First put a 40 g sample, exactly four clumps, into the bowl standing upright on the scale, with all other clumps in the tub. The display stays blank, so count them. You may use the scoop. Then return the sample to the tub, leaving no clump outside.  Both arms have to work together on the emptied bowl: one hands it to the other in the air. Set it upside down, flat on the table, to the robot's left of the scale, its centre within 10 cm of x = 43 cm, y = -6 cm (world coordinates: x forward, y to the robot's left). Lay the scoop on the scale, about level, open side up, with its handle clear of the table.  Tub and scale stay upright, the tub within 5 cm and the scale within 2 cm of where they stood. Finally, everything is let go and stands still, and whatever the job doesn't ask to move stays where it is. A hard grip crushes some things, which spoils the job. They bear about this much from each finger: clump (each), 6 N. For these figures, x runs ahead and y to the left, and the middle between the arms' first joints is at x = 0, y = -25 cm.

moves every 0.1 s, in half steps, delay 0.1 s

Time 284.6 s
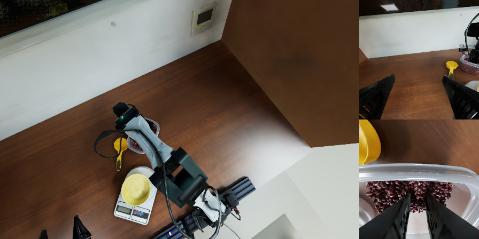C573 R459674282499600502543499590029 L402637202461511591592510538096

R520522493496498495490
R515516497498498496505
R512510500498498499510
R513510498498498499495
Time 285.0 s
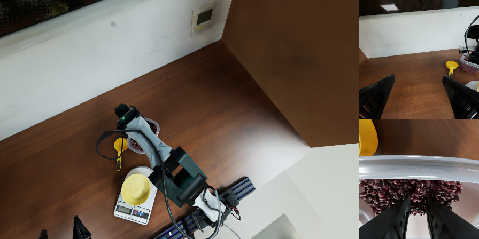C573 R460676281500600500543500590031 L402637202461511591592510538096

R513512501499498497490
R513510501499500497505
R514510504500500496510
R513510501499500497495
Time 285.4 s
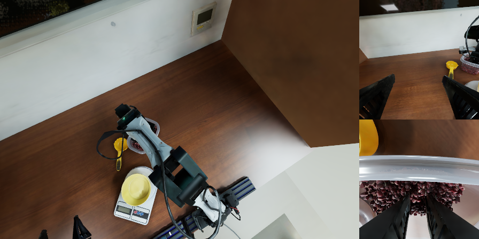C573 R460676281499600499542501591031 L402637202461511591592510538096

R513510501500500496490
R515512502501500494494
R517512507504500493500
R517512507504500493500
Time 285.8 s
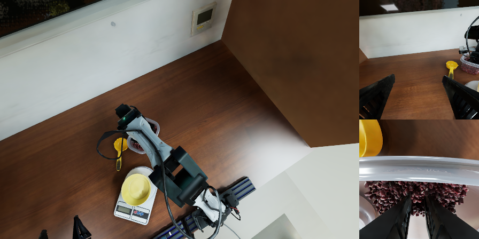C573 R459676280498600498542503591023 L402637202461511591592510538096

R517510507504500493500
R517510507504500493500
R517508507504500493500
R500500500500500500500
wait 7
R500500500500500500506
R500500500500500500506
hold
hold
hold
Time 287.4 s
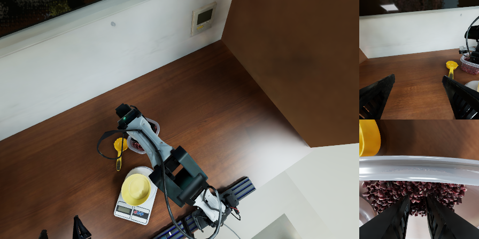C573 R459676281498600499542502591027 L402637202461511591592510538096

hold
R499500497500500500493
R499500497500500500493
hold
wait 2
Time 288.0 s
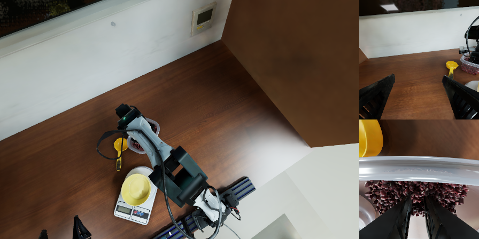C573 R459676280497600498542503591022 L402637202461511591592510538096

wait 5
R502500501501500498506
R502500501501500498506
hold
hold
hold
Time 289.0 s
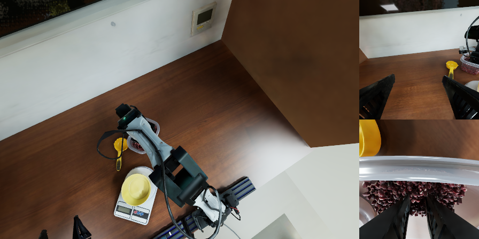C573 R459676281498600498542502591027 L402637202461511591592510538096

hold
R498500499500500500493
R499500497500500500493
hold
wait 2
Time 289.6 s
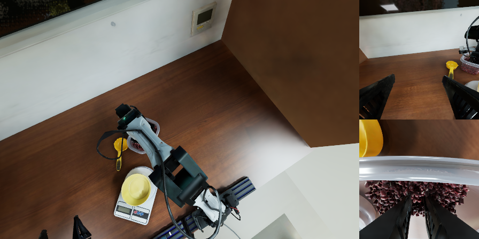C573 R459676280497600498542503591021 L402637202461511591592510538096

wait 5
R495494509
R487488514
R486470515
R487454514
R489428512506500501500
R487408511508500502500
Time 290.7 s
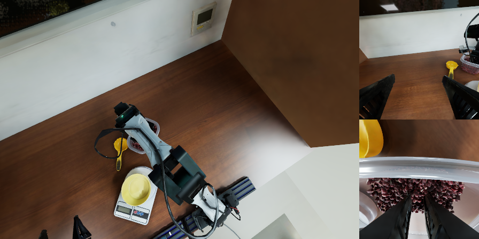C573 R460672280501600496542503591021 L402637202461511591592510538096

R484406512510500503500
R484410512510500506500
R484424512509502508500
R483434509509502508500
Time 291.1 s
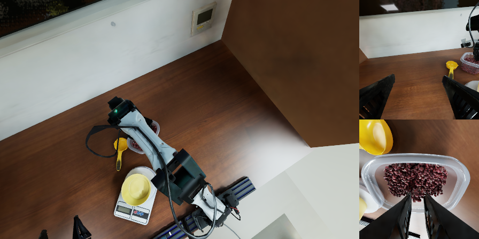C573 R460662281504600497542502591021 L402637202461511591592510538096

R484450507508502507500
R485462505508502507500
R486470504505502507500
R486472501505502507500
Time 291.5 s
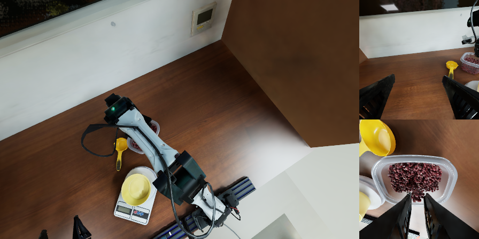C573 R460660282503600498542501591021 L402637202461511591592510538096

R486472501505502507500
R486472501505502507500
R487474502505502507500
R489478498504500505500
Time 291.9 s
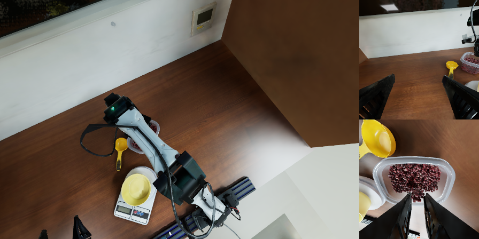C573 R460659282503600499543500591021 L402637202461511591592510538096

R494482499
R496484500
R497486501
R499488502
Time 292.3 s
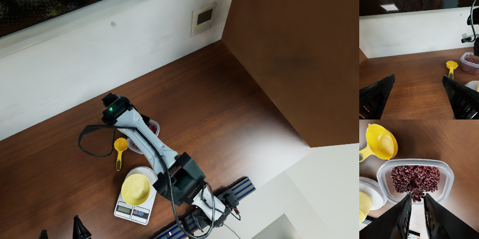C573 R459657282502600500542500591021 L402637202461511591592510538096

R500492500
hold
hold
hold
